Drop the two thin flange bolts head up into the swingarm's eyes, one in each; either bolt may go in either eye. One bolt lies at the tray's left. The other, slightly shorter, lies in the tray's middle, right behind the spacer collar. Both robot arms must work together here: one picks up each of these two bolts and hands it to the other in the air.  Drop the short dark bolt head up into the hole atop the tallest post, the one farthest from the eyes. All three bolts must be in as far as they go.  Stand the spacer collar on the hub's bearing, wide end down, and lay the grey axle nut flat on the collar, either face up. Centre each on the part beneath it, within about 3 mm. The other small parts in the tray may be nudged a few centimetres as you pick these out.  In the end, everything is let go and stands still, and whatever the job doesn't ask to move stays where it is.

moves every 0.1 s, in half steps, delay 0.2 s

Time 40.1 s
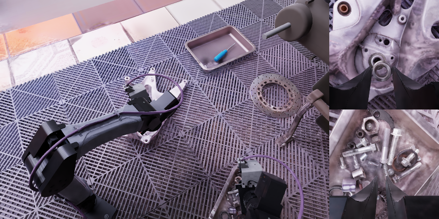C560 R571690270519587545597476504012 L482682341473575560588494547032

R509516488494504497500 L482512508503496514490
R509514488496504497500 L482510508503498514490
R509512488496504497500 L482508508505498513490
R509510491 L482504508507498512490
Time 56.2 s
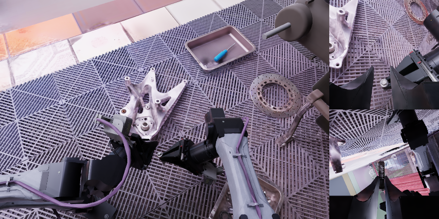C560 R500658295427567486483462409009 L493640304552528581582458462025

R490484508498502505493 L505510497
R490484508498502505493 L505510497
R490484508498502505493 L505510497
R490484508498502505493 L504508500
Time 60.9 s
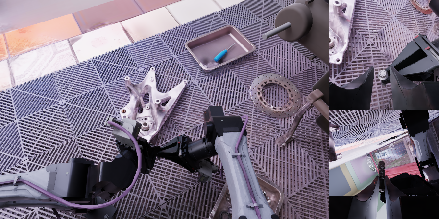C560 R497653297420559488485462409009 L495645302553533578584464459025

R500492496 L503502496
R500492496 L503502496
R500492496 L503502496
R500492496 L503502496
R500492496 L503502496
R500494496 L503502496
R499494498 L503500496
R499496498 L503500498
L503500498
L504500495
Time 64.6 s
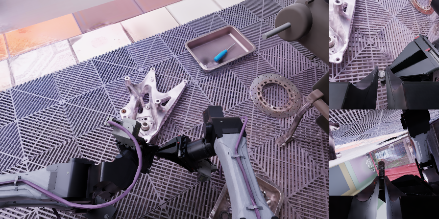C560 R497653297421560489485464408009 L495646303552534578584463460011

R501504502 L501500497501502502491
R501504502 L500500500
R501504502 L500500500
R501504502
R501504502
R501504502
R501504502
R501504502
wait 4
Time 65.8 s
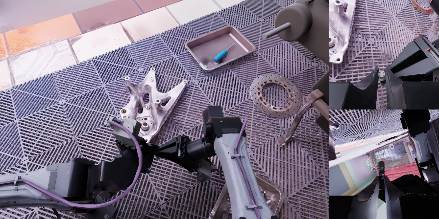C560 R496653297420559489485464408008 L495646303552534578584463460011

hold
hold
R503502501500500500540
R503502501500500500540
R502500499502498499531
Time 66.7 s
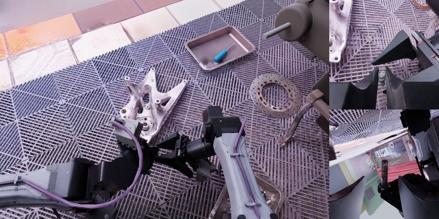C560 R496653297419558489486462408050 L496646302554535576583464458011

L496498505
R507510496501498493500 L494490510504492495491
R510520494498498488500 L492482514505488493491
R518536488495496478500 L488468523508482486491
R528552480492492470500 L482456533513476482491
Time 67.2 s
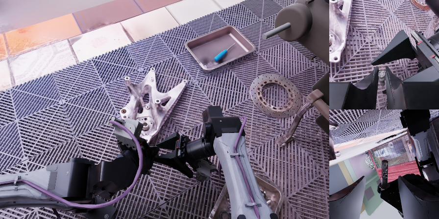C560 R496653297419558489486463408050 L496646302555535576583463457011

R536554478504490466500 L500450550516472487491
R543552478515488464500 L517450564516472496491
R544544476517490468500 L523454563514474501491
R550532475522490469500 L530458566514478504491
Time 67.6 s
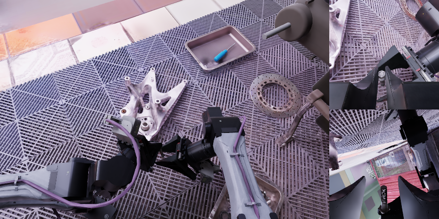C560 R499658295426566486485464408050 L499641304554528579581458459011

R553520475528488468500 L533458571515480503491
R551516476527488471500 L529456569514480501491
R553518475526488469461 L531466568513484507491
R555522476527488467461 L534470573513486507491
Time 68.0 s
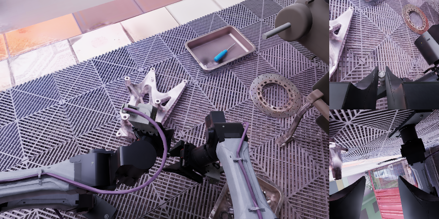C560 R504664293435576489486474404050 L508637313547525585585462464011

R552520478525490468478 L532470569512486505491
R556520478524490466500 L530478570510488506491
R559524479524490466500 L531480577512488505491
R557522480523490467500 L527480574512488505491
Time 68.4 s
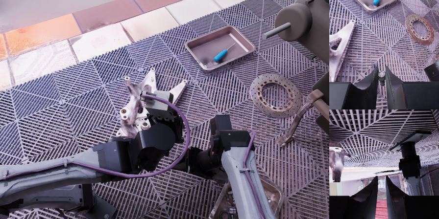C560 R510667291445584496489488401011 L515636323542522588588467466011

R559522479522490465500 L524488576511488508491
R562522479523490462500 L524490580510488506491
R562520479522492465500 L520490578510488506491
R564522480521492463500 L519496579510488506491
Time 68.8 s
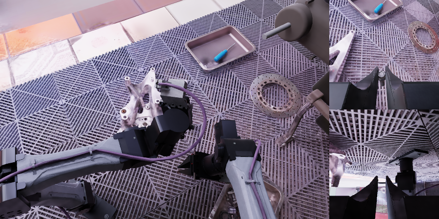C560 R516670289456590504493501400011 L522636334539519590590471467011

R569522480522492461500 L517496584510488506491
R564520480518492463500 L512498580510488506491
R568520478517492461500 L509504582508488507491
R571520479518494458500 L508506585510488506491
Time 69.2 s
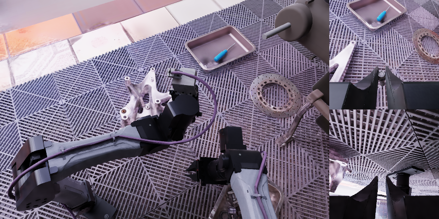C560 R522673288468594512498512401011 L527638346536517592592475469011

R569520480517494461500 L506504581510488506491
R571518479516494459500 L502512581509488509491
R575520479515496457500 L501514584509488509491
R570518477513496458500 L497512582508488507491
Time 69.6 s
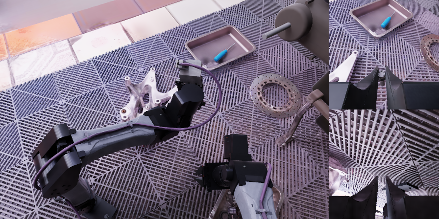C560 R530676286481596520505522403011 L530642358533515593593480471011

R574516477512498456500 L493518582508488507491
R578516475511498455500 L492520585508488507491
R576514476511500457500 L489518579508488507491
R577514473510500456500 L486526581508488507491
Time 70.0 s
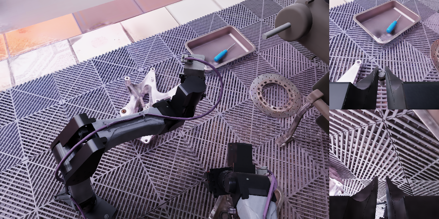C560 R537678284495596528512528405011 L532647369530513595595485472011

R580514471509500454500 L484528582508488507491
R578514471507502455500 L483526576507488508491
R579514470506502453500 L478534576508488510491
R583514468505504451500 L477534577508490507491
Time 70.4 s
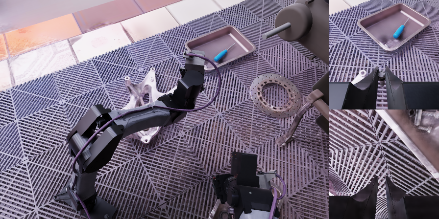C560 R545681282510593535518532407011 L532653381526512596596490475011

R579512465503504455500 L475532571507490508491
R576514464501506456500 L472538566505490509491
R573514466500506459500 L477532558504490507491
R567516468497508463500 L478528551504490507491
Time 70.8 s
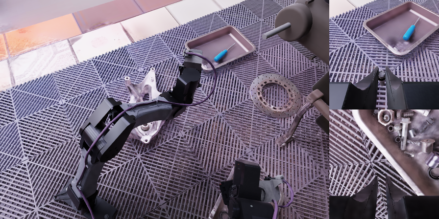C560 R554683279526588539525533409011 L530661391524510597597495477011

R553520473495508471500 L479526541503490505491
R541524479493508479500 L483522530502490503491
R534524483493506483500 L484516525501492502491
R530526483492506486500 L483510523503492501491
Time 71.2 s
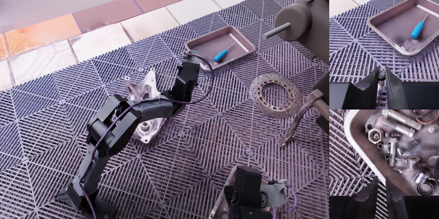C560 R560686277537584539528530409011 L529668396522511597597499478010

R524526482491506489500 L485506522502492499491
R521526484491506491500 L482508521500490500491
R518526488491506491500 L484510520500490500491
R518522488492506493500 L483508519500490500491
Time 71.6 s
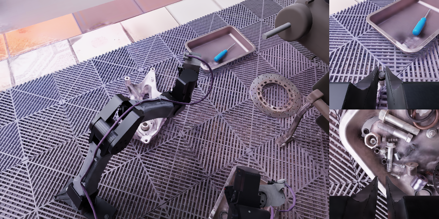C560 R561689277538584538529528408011 L529671397523512597597501477010

R517518486493506492500 L483508519500490500491
R517514489496506493500 L482506517500490500491
R517510489496506493500 L482504517502490499491
R516510487496506493500 L482502517502490499491
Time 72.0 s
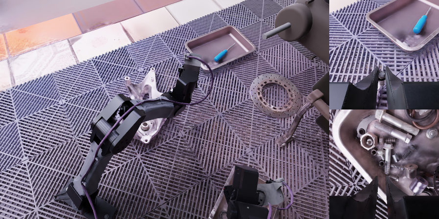C560 R561692278538585536528526408011 L529673397523513597597501477011

R516508487496506493500 L482502517502490499491
R516508487496506493500 L482500517502490499491
R516508487496506493500 L480500518502490499491
R516506487498506492500 L482500517502490499491
R516506487498506492500 L482500517502490499491
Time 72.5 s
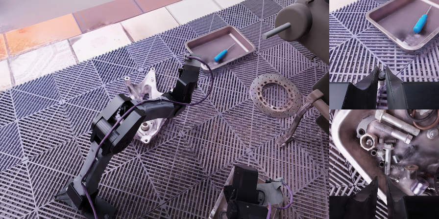C560 R561692278538586535528526408011 L529673397523513597597501477011

R516506487498506492500 L482500517502490499491
R516506487498506492500 L480500518502490499491
R516506487498506492500 L482500517502490499491
R517506486498506492500 L484498516502492499491
R517502489498506492500 L485494515502492499491
R512498493499504494500 L485492515502492499491
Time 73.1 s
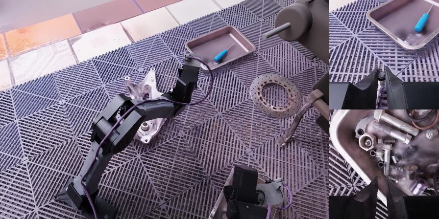C560 R561693277538586535528525407011 L529674397522514597597501477011

R511498496500504496500 L484494513502492499491
R510498497500504496500 L484496513502492499491
R509498495 L484496513502492499491
R510498497 L484496513502492499491
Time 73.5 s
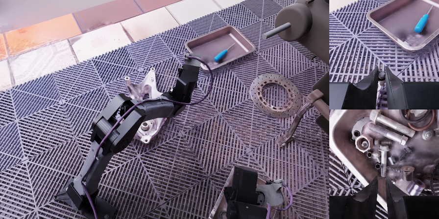C560 R562693277539585534528524407011 L529673398522513597597501478011

R510498497 L484496513502492499491
R509498495 L484496513502492499491
R509498495 L488496511502492499491
R509498495 L492498507
R509498495 L495500503
R509498495 L496498500
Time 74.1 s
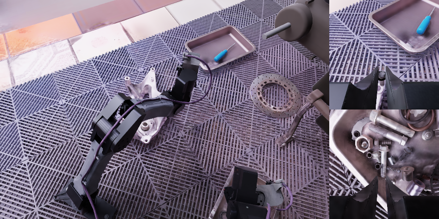C560 R562693277540585534528524407011 L528673399521513597598501479011

R507498496 L496498500
R505498497
R503498498
hold
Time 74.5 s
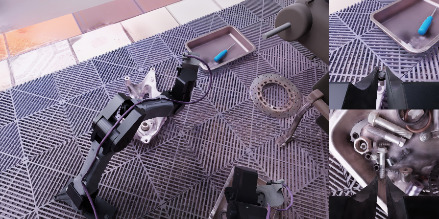C560 R563693276541585533527523407011 L527673399520513597598501480011

hold
hold
hold
hold
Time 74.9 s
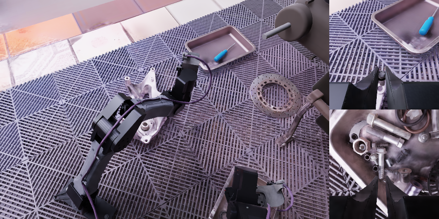C560 R563694276541585533527523406011 L527673399519513597598501481011

hold
hold
hold
hold
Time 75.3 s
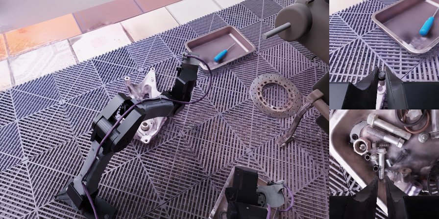C560 R563693276542585533527524407011 L527673399519512597598501481011

R499506503 L500510500499500503491
R497512504499500503500 L498518501498500505491
R497512504 L498520501497500506491
R495516503496500505500 L498524501498500508491
R494520501494500506500 L497524502499500510491
R494520501494500506500 L498520501498500508491
R495514503 L498518501497500506491
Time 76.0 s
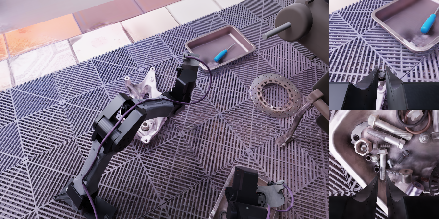C560 R563694276542585533526524407011 L527675399518513597598503481011

R494512506 L498518501
R494510506 L498516501
R494510506 L497520499497500506491
R494508506 L497520499497500506491
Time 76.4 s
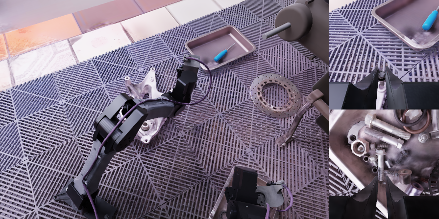C560 R563695276541585532525523406011 L526677400518514597598505481011

R494508506 L497516499
R494508506 L497514499
R494508506 L497512499
R494508506 L497510499
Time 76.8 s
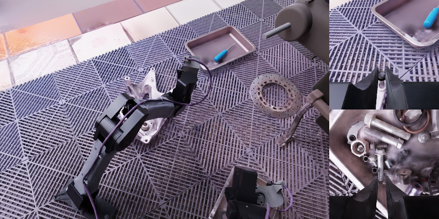C560 R563695276541585532525523406011 L526679400518515597598505481011

R494504506 L497510499
R497500506 L499508498
R499498507 L497508499
R499498507 L497508499
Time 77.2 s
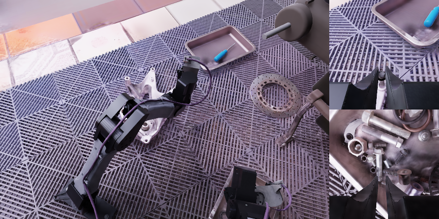C560 R563696276540586531525522406011 L526679400518515597598506481011

R498498505 L499508498
R500496504 L498508501
R500496504 L500508500
R500496504 L500506500
R500496504
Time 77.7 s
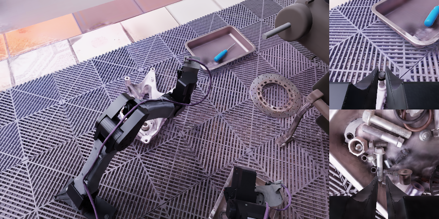C560 R563696276540586531525522406011 L526679400518516597598506481011

R500496504
R500496504
R500498504
R500498504 L498500501
R500496504503500501500
